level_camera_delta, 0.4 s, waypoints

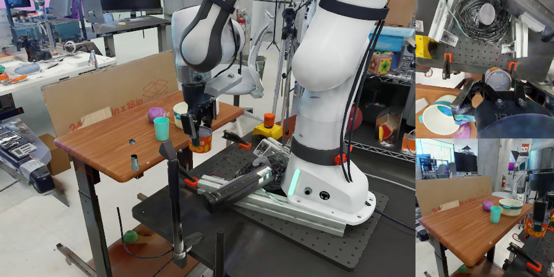R -13 447 832, 11 99 -7, -50 -1 -87, 64. Camera 509, 0 47 88, 100 0 0

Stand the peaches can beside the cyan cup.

R352494530498501495460
